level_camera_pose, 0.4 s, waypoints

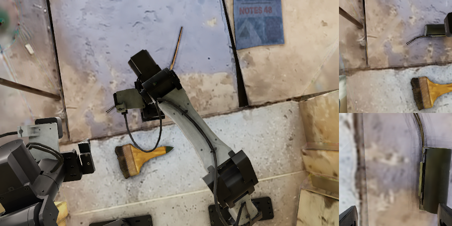R -79 861 114, -31 95 -10, -20 4 98, 69. L -236 643 -7, -6 87 49, 99 0 13, 98. Camera 963, -1 99 10, 100 1 0
R480715278469595490480504598069 L441661248494587549599500513098

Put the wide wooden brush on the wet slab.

R492711245478597492470501595070
